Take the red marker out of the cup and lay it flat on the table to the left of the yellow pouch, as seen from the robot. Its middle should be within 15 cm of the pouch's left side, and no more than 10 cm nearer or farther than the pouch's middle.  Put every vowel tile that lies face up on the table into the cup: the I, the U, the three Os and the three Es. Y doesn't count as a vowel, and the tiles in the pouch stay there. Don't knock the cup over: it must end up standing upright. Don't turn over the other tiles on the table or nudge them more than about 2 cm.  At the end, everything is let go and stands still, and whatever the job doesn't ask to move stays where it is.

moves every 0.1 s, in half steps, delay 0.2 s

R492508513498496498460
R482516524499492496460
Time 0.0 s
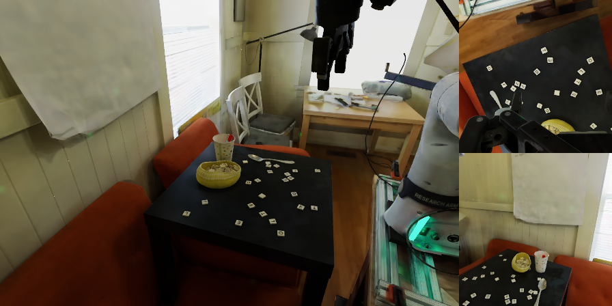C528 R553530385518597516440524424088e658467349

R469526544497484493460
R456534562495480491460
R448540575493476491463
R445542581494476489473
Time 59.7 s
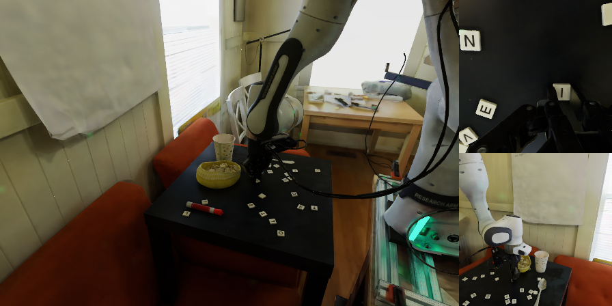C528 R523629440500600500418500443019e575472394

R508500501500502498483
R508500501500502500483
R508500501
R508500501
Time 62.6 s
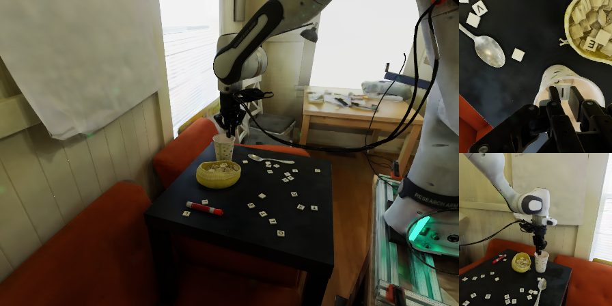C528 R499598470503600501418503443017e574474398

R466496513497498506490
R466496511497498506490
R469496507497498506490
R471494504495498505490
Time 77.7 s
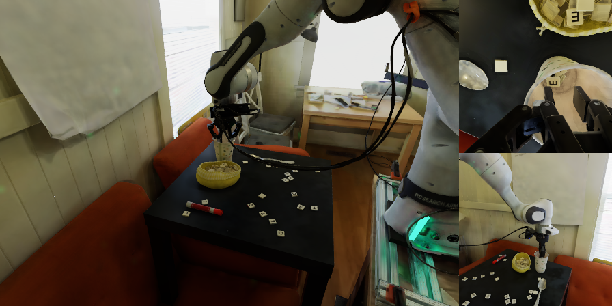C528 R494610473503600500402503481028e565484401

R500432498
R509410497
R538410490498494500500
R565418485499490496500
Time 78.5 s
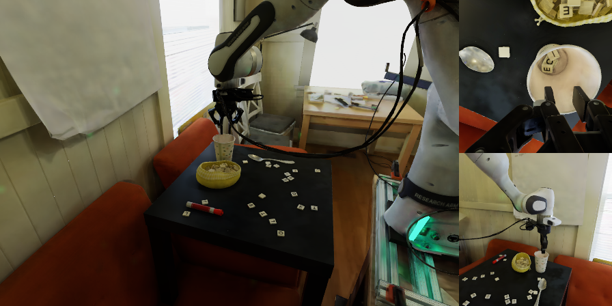C528 R495596475498600501402499479027e572476399

R614524471500478498500
R612528470502478498500
R607528472502478498500
R605528471502478498500
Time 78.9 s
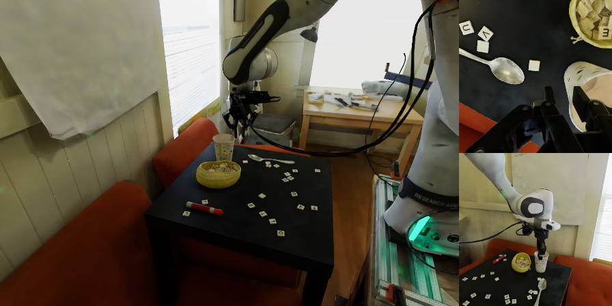C528 R509600472500600499404500470027e577472398

R603528473502478500500
R603528475502478500500
R601528475502478500500
R599526472500478500500
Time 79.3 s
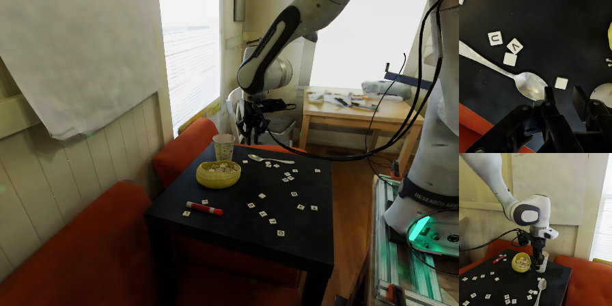C528 R522607470501600500408501462027e581469398

R595528472500478502500
R589528473500478502500
R564518475499484504500
R550520475499488504500
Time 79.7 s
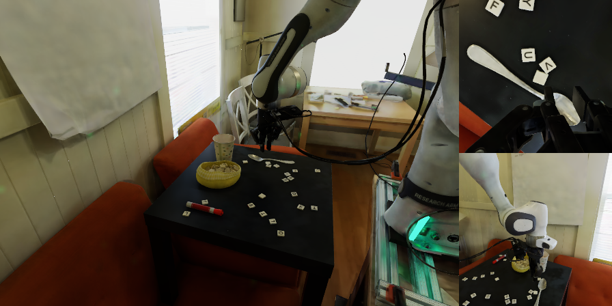C528 R535613469502600500412502453027e584468399

R538520477499492504500
R534520479499494504500
R533520483
R526514488
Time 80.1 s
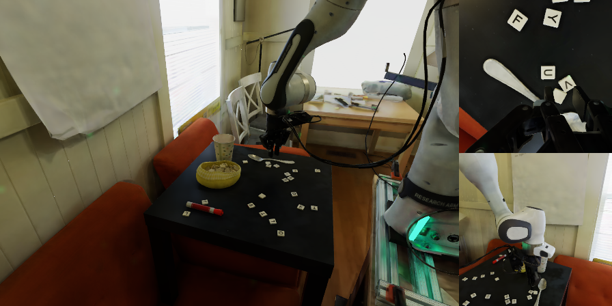C528 R542617467501600500414501449027e585468400

R520516491
R513518492
R511520492
R513524494
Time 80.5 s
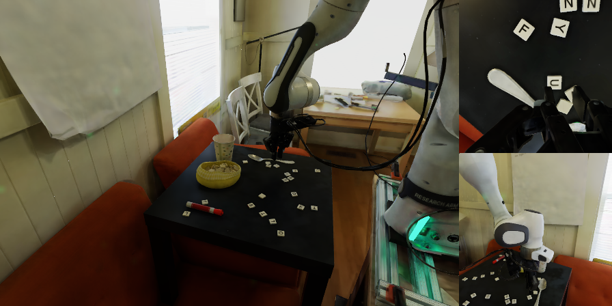C528 R545620466500600499414500448027e586468401

R513524494
R513522496
R511516496
R510510498
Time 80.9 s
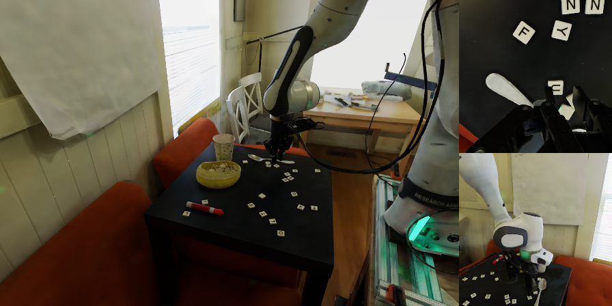C528 R545622465500600499414500448027e584469402

R509504497
R507502497
R507502497
R507502497
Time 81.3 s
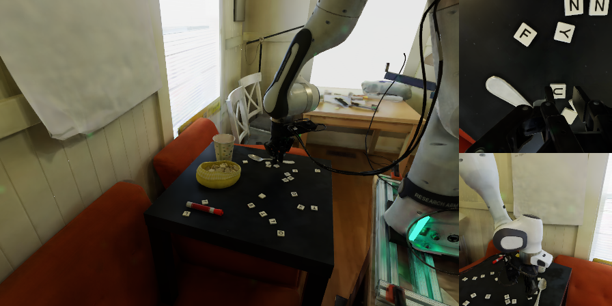C528 R546624465500600499414500448027e584470403

R507502497
R507502497
R505500497
hold
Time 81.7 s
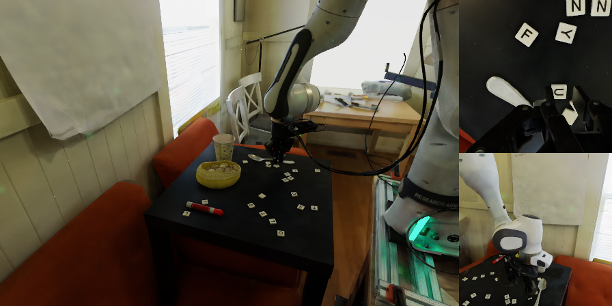C528 R546624465500600500415500448027e584470403

hold
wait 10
R500514500
R502532500
R502534500
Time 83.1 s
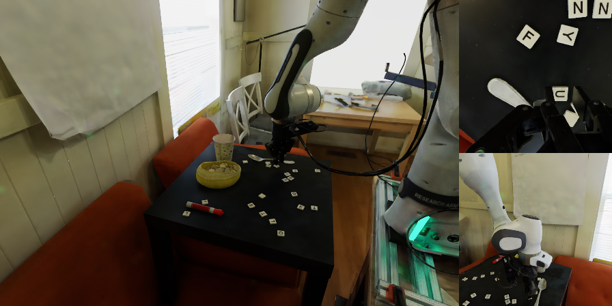C528 R547624465500600500415500447027e584470403

R504532503
R503526505
R501520506
R501516506
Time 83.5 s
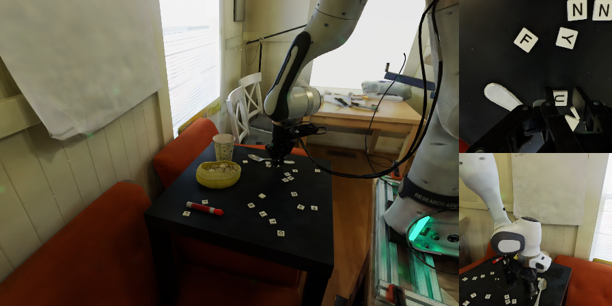C528 R547626464499600499415499448027e583470404

R499514506
R499510506
R495506507
R495502505
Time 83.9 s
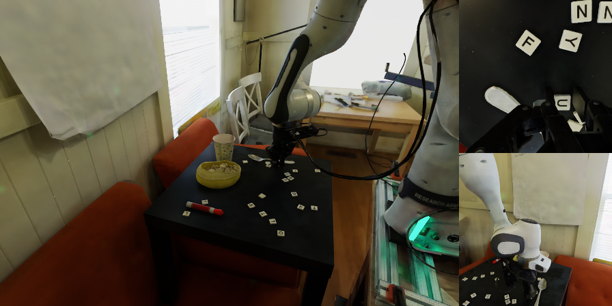C528 R548628464500600500415500447027e582471404

R495500503
R498498502500500500473
R500498500500500500473
R500498498500500500476
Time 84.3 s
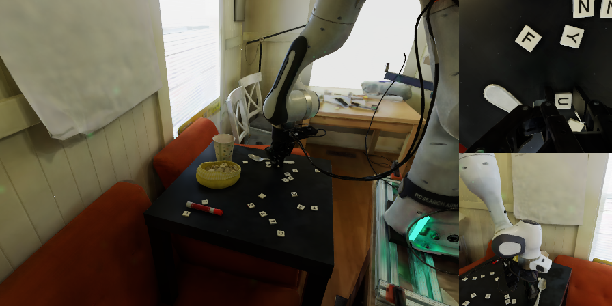C528 R547629465500600500415500447026e581472405

R502498498500500498483
R502498498500500498483
R502498498500500498483
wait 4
R502476498
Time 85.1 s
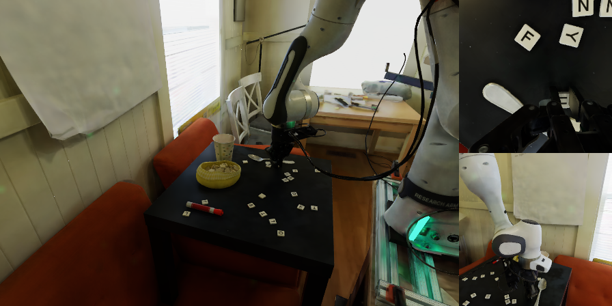C528 R547629465500600500415500447017e581472405

R500452498
R480432499
R460418498
R439414499495498503490
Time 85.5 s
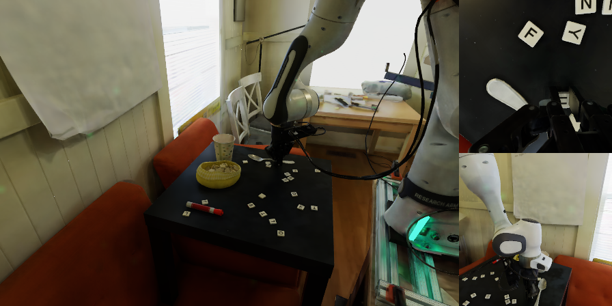C528 R547627466502600502416502447017e581471403

R429420499
R427428503496496501490
R428434505498496500490
R428436507498496500490
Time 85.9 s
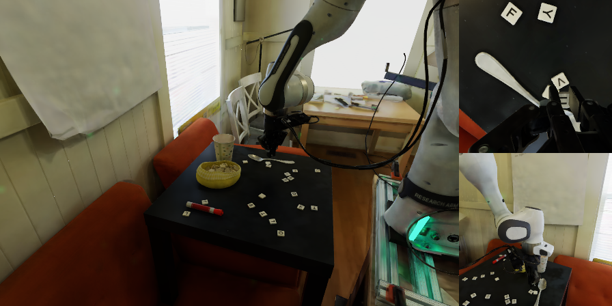C528 R539617467500600501416501445017e584468399

R428438507498496498490
R428438509496496497490
R428438509496494497490
R423444513496494497490
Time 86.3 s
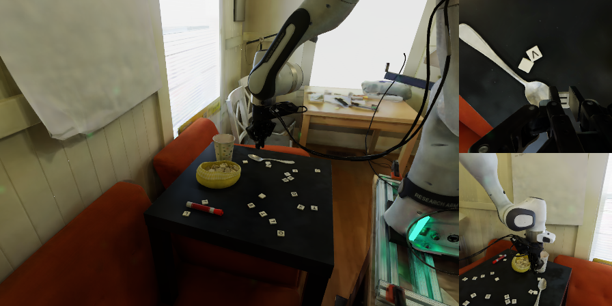C528 R526607468500600502418501442017e584467397

R419450512
R413464513498496498490
R411478515498496498490
R431494512
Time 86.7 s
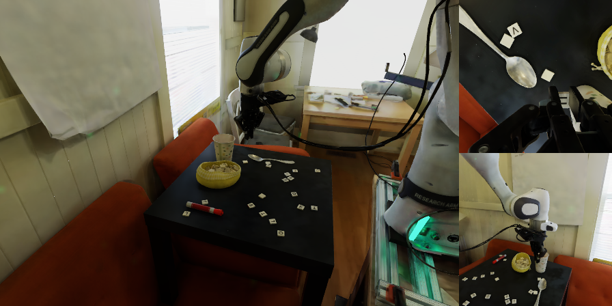C528 R515598470499600501420500440017e583468396

R438506511499496496490
R444510510
R444510508
R448508506496498497490
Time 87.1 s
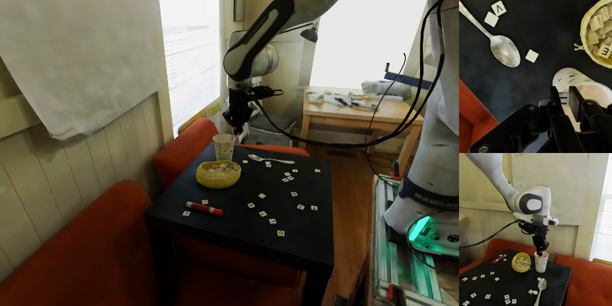C528 R505595472499600502422501438017e579470397

R455508505
R461508502
R467508501
R470508499
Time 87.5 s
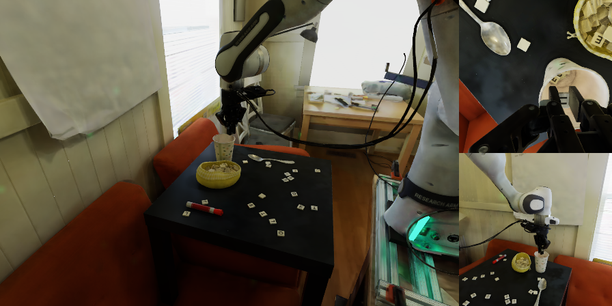C528 R499596473500600502423502436017e575474398

R470508499
R470508498494500499490
R472508496
R479506495
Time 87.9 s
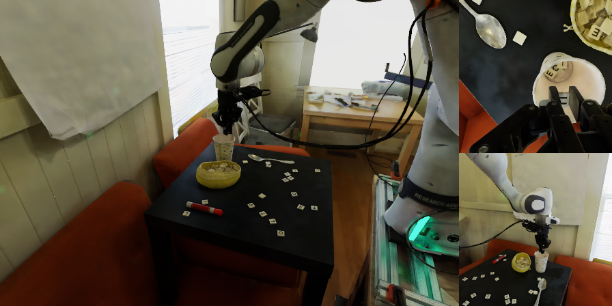C528 R496596474501600503423502436017e573476399

R484506496
R489506494
R491504495
R491504493494502501490
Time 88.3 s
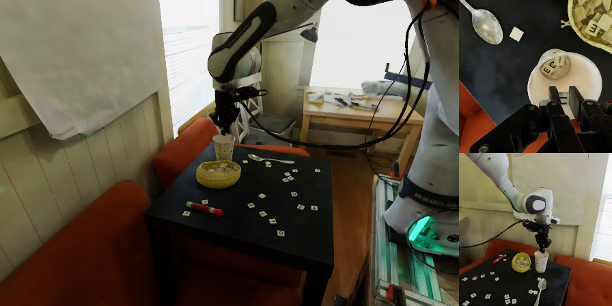C528 R494597474501600503424503435017e571477400

R491504495
R494502497
R496502499
hold
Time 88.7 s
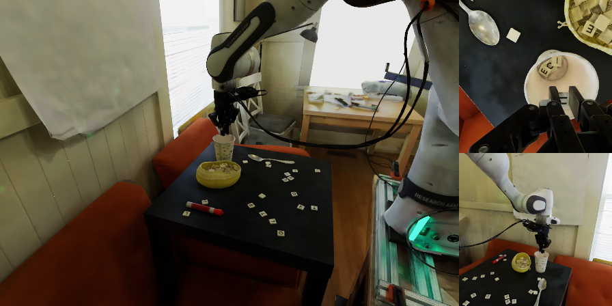C528 R493597474501600501424501436017e571478400

hold
hold
hold
hold
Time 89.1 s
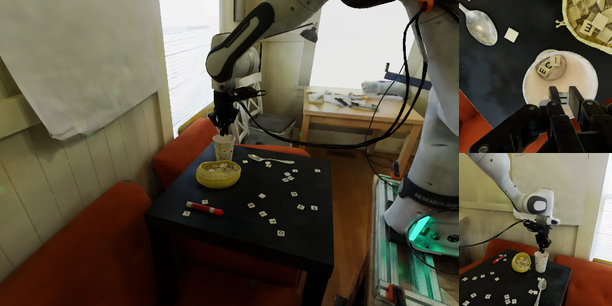C528 R492598474501600500423500436017e571478401

hold
R502522498
R502542498
R502564498
R500576502
R497566508
R497552510505498505490
R495528509505498505490
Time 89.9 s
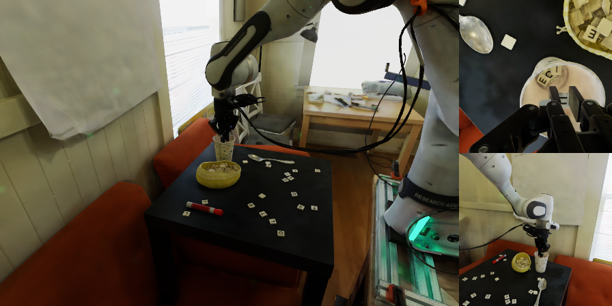C528 R493605472503600498423501437017e568481402

R495512509505496505490
R495502507503496505514
R493498509503496505509
R495498507503496505509
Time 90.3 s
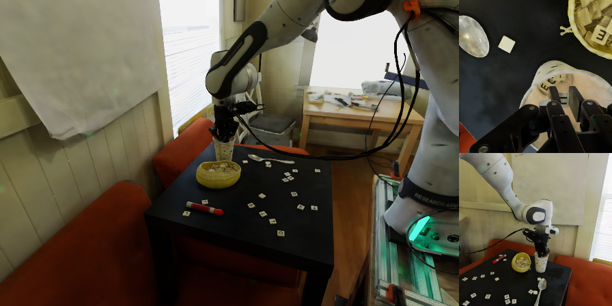C528 R493611472503600498422501437017e566483403

R495498507503496505500
R497476506503498505500
R499454504
R504428499
